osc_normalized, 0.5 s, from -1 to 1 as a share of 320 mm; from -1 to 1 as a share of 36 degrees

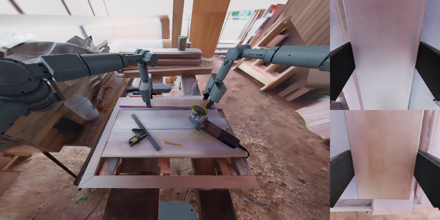R 821 -284 146, 4 1 -100, 100 -3 4, 69. L 837 108 139, 5 -1 -100, -100 4 -5, 69. Base. Camera 376 1 602, 64 0 -77, 0 -100 0

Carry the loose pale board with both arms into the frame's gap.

[-0.004, 0.001, 0.026, -0.002, 0.004, 0.005, 0.36, -0.003, 0.001, 0.024, 0.000, 0.000, 0.000, 0.35, 0.000, 0.000, 0.000]
